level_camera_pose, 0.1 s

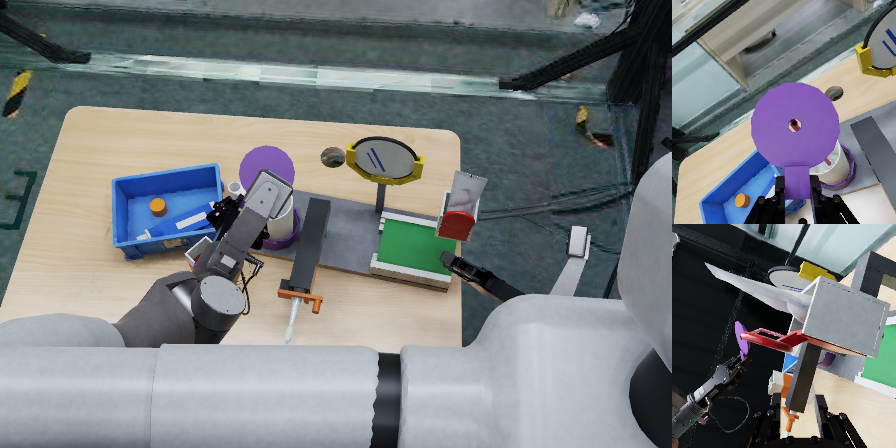R 173 944 468, -80 8 60, 26 94 22, 31. L -132 889 533, 11 50 86, 84 41 -35, 22. Camera 1115, 0 87 49, 100 0 0
R543736367420508560526594522031 L467722383511550586584541465022

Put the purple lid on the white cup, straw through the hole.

R543736367420508560526594522032 L467724384510549587584542467000
